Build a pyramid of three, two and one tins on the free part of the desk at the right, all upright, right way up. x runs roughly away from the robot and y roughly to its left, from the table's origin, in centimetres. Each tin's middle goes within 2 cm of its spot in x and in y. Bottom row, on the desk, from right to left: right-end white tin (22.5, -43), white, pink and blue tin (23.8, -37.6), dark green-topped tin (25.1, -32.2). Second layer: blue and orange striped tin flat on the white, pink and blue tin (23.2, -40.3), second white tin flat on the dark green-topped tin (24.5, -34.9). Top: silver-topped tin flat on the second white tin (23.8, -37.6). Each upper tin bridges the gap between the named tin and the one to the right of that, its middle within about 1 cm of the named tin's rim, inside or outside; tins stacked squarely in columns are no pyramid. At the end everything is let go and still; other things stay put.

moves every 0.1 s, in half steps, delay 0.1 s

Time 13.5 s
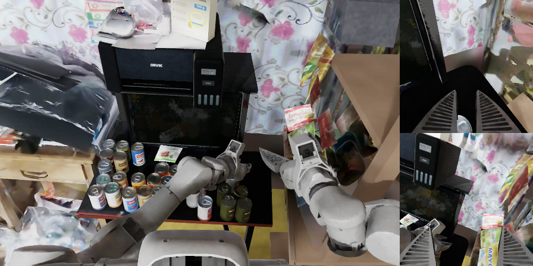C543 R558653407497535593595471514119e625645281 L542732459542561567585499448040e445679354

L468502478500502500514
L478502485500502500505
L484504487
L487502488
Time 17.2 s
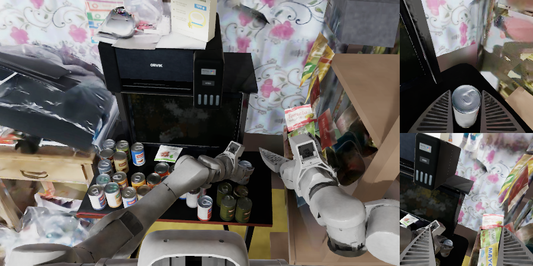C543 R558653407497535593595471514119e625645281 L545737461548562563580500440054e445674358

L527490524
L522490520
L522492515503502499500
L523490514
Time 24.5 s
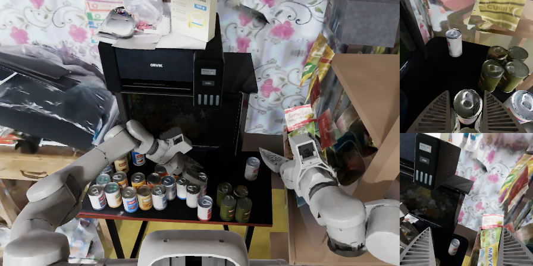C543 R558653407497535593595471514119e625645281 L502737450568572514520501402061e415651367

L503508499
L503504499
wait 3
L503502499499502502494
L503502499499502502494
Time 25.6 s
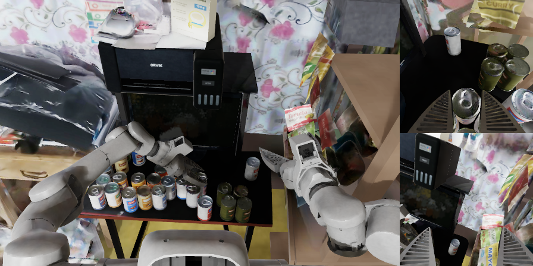C543 R558653407497535593595471514119e625645281 L502739450568572514519500402054e416651367

L499498502500500500494
L512476507500496500494
L527454513500494500504
L548458526501484498500
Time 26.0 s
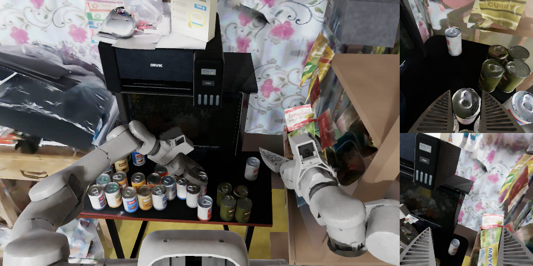C543 R558653407497535593595471514119e625645281 L504735451567573515522500402054e416651368

L561474536501474498500
L558488522499478497500
L560500516498482499500
L566508523498480499500
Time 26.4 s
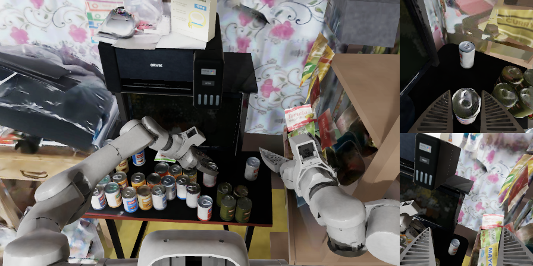C543 R558653407497535593595471514119e625645281 L513732457564573526536501407054e420651369

L574508526499480497500
L551506512499488497500
L551506512497488497500
L552510521498484499500
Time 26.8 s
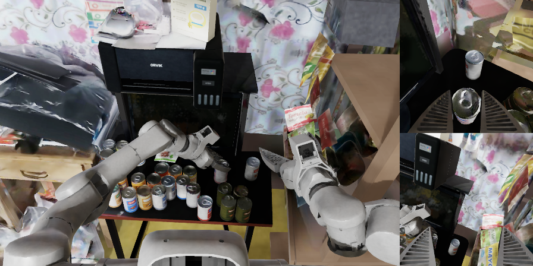C543 R558653407497535593595471514119e625645281 L524734463560572534549501413054e430653370

L558508517498486499500
L550500514499488497500
L537498511499492497500
L529500508499494497500
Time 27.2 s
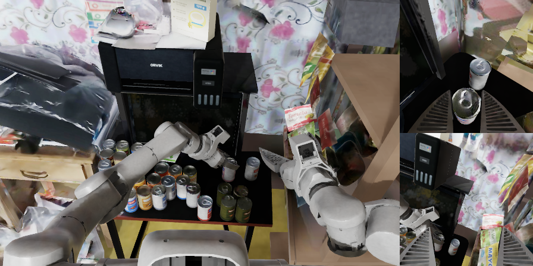C543 R558653407497535593595471514119e625645281 L532735466557573539556501417054e439653371

L526498511501494498500
L527496509
L523494507501496498500
L519494508
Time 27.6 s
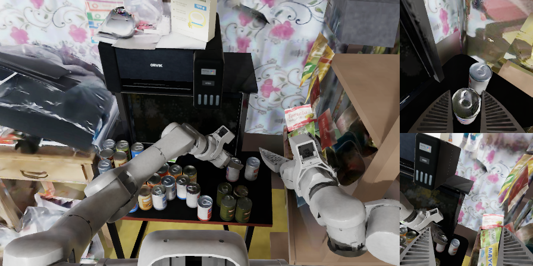C543 R558653407497535593595471514119e625645281 L536736468555572541559501420054e445652372

L516496504500496500500
L515496506
L515496506499498497500
L515496506501498498500
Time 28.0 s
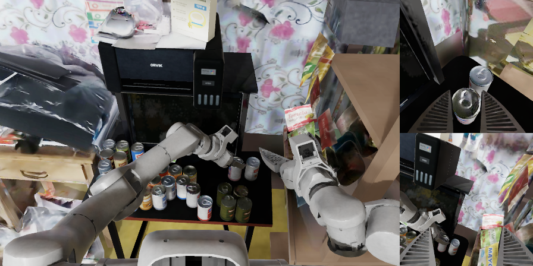C543 R558653407497535593595471514119e625645281 L538737468554573542561501421054e448651372

L512494503e510504497
L508494501
L505502493
L504502495
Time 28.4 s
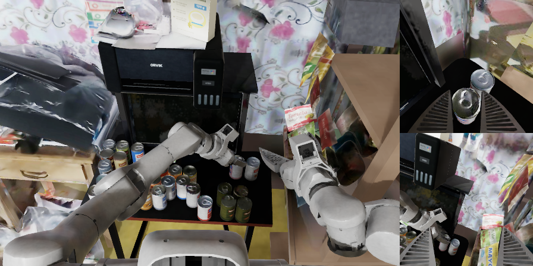C543 R558653407497535593595471514119e625645281 L539736469554572543562501421054e449651372

hold
hold
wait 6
L504506502
L506512500
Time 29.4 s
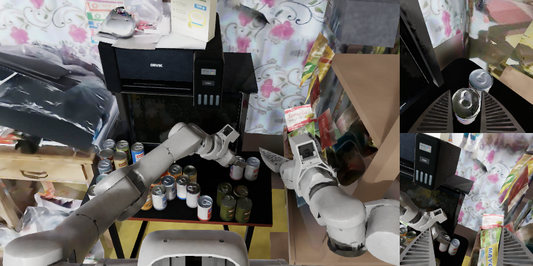C543 R558653407497535593595471514119e625645281 L539736469554572543562500421054e450651372

L506508500
L502506501
L499502502500500500514
L499500502500500500507
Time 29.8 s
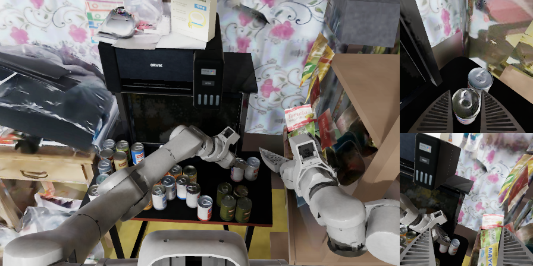C543 R558653407497535593595471514119e625645281 L540738469554572543562500421056e451651372

hold
hold
hold
hold
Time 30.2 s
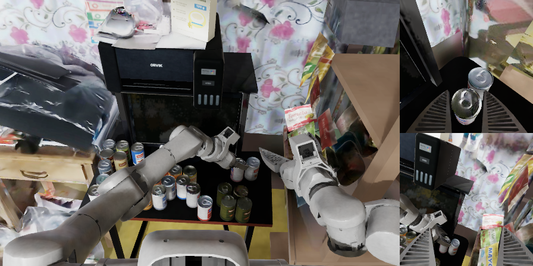C543 R558653407497535593595471514119e625645281 L540738469555572543562500421061e451651371

L489474495503500497500
L479448489505500493500
L443472486502500494500
L422500484502500496500
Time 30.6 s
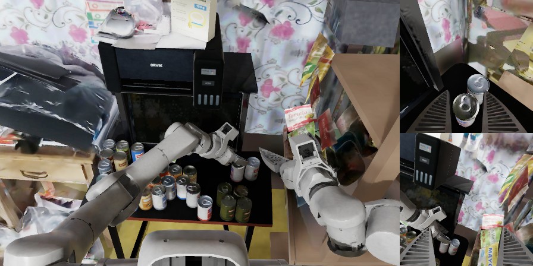C543 R558653407497535593595471514119e625645281 L538731468557569544561500421061e442655370

L422510484501500498500
L423512482501502498500
L423510482
L424508486501502498500
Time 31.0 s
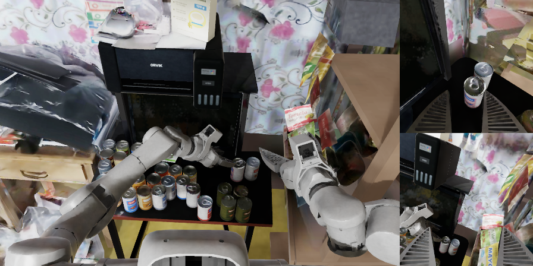C543 R558653407497535593595471514119e625645281 L524731465559567545560500420061e427662366

L426508485
L422506485501502498500
L427506483
L428508486
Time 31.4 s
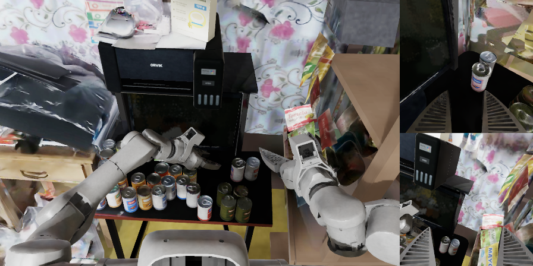C543 R558653407497535593595471514119e625645281 L510731462561566544558500419061e415663361

L439506486498502499500
L446506489
L455502493e476506479
L469502492e483508482
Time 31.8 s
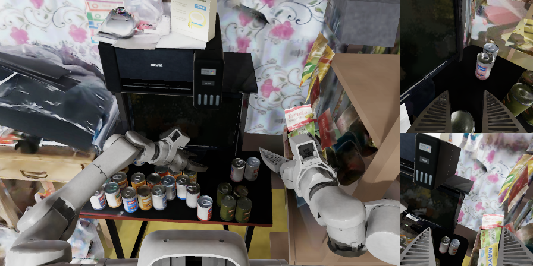C543 R558653407497535593595471514119e625645281 L498731460562565543557500418061e407663356

L476510490
L475508492
L478502495500502500500
L483502495
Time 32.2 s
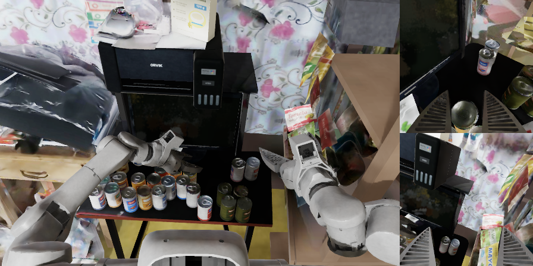C543 R558653407497535593595471514119e625645281 L494732459562566543557500418061e405664354

L484502498
L484502496
L486502497
L488502497
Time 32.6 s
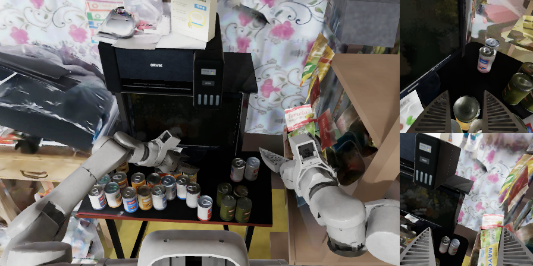C543 R558653407497535593595471514119e625645281 L492732459562566542556500417061e403663353

L491502496
L493502497
L497500497
hold
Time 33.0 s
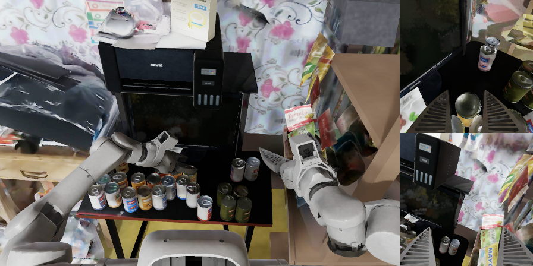C543 R558653407497535593595471514119e625645281 L490732458562566542556500417061e402663353

hold
L500514496
L501528492
L500538494
L502542496
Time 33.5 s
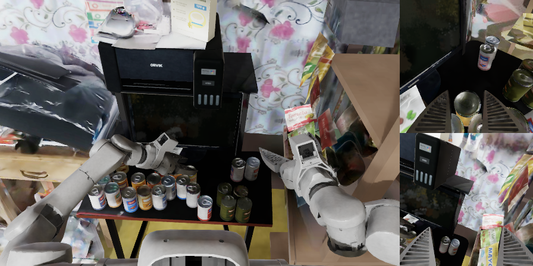C543 R558653407497535593595471514119e625645281 L490735457563565542556499417061e403664352

L501530498
L499518497
L498510499
L498508499
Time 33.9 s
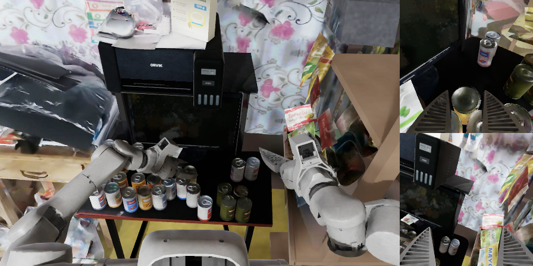C543 R558653407497535593595471514119e625645281 L490739457563565542556499417061e404665352

L500506500499500502494
L500506500499500502494
L500502500501500503488
L497502501501500503488
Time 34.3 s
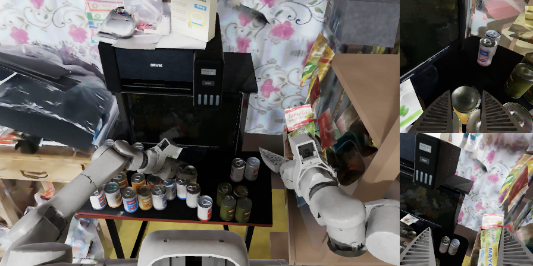C543 R558653407497535593595471514119e625645281 L491739457562566542556500417054e404665352

L498502499500500500488
L497502501500500500494
L498502499500500500494
L512478503500500500494
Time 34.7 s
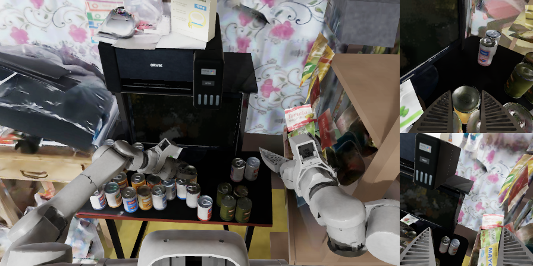C543 R558653407497535593595471514119e625645281 L491739457562566542556500417052e404665352

L526454506500500500504
L553456517
L573472523
L580486520501498498500
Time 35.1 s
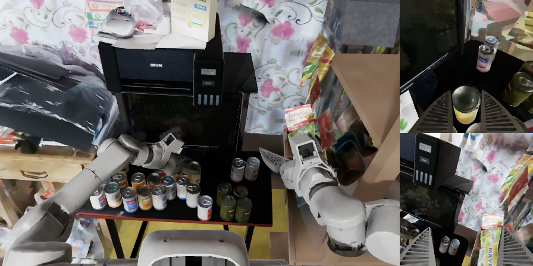C543 R558653407497535593595471514119e625645281 L498735459562566542556500417052e408664356

L578494521
L573502517
L562502517
L553496517
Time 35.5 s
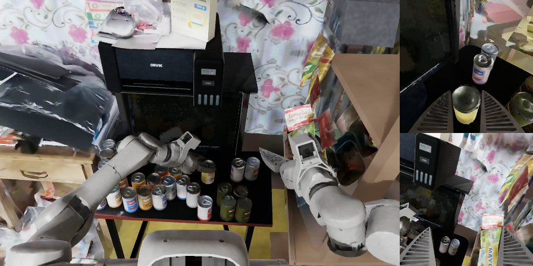C543 R558653407497535593595471514119e625645281 L511736462561567543558499418052e417665361

L536494512
L530494510
L527496509
L527494509
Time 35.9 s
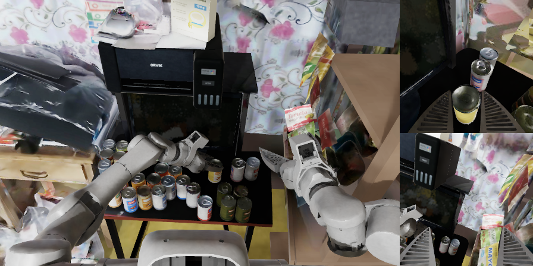C543 R558653407497535593595471514119e625645281 L516737464561567543558499418052e422664363

L522494509
L520494508
L519494506
L517494507
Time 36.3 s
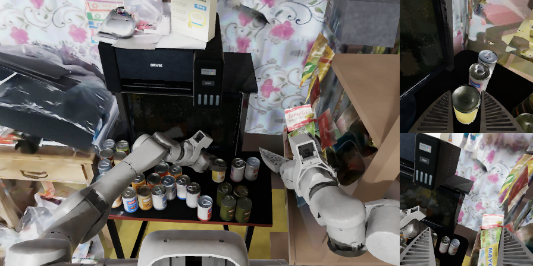C543 R558653407497535593595471514119e625645281 L520737465561566543557499418052e426663364

L515496506
L515496506e515506500
L513494505
L514496497
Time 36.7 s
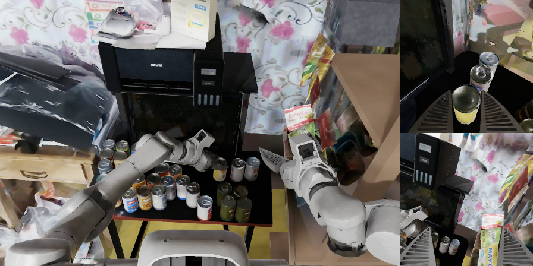C543 R558653407497535593595471514119e625645281 L522737466561566543557500418052e428664365

L508498497
L504498500
L504498500
L504496500
L502496501
hold
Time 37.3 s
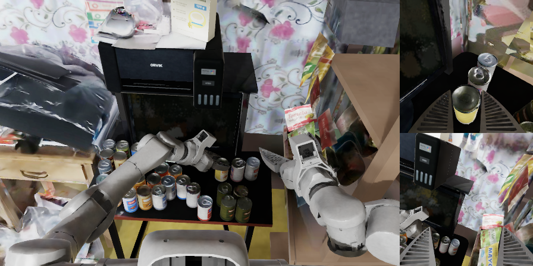C543 R558653407497535593595471514119e625645281 L522737466562566543557500418052e428664365

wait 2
L506506502
L509512504
L508512501
L504506502
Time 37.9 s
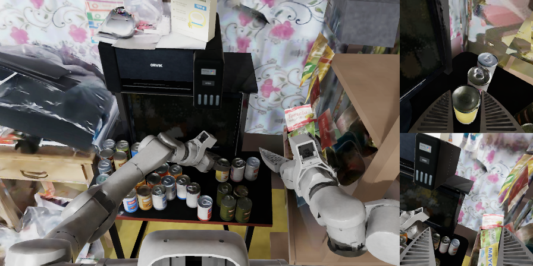C543 R558653407497535593595471514119e625645281 L523739466562566543557499418052e430664365

L499504502500498500514
L499502502499498502508
hold
hold
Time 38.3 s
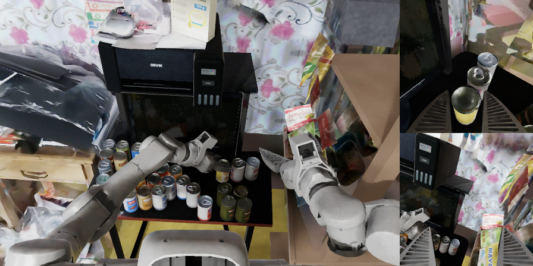C543 R558653407497535593595471514119e625645281 L524739466562566543558499418061e430664365

hold
hold
L491474494503502497500
L483446489504502495500
